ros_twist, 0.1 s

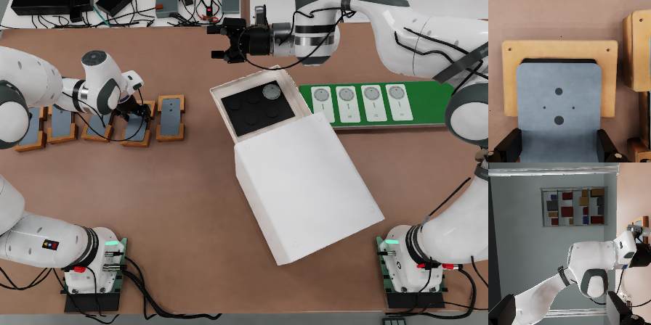R 525 111 399, -1 100 0, -1 0 -100, 89. L 488 440 35, -2 0 -100, -7 -100 0, 73. Camera -76 3 1047, 35 2 -94, -1 -100 -2

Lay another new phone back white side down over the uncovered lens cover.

right_twist: {linear: {x: 0.000, y: 0.000, z: 0.000}, angular: {x: 0.00, y: 0.00, z: 0.00}}
right_gripper: {position: 0.089}
left_twist: {linear: {x: 0.000, y: 0.000, z: 0.000}, angular: {x: 0.00, y: 0.00, z: 0.00}}
left_gripper: {position: 0.086}
